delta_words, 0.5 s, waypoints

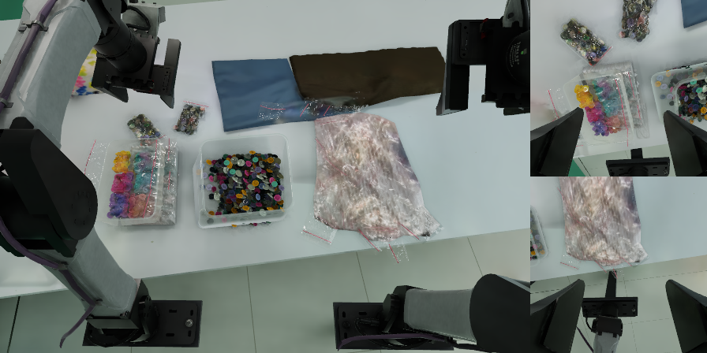R 286 376 282, 3 87 48, 100 -2 -2, 87. L -222 514 404, 5 95 31, 99 0 -16, 87. Camera 701, 0 91 42, 100 0 0

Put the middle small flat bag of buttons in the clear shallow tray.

L right 31 down 94 away 78 tipnear 3 cw 5
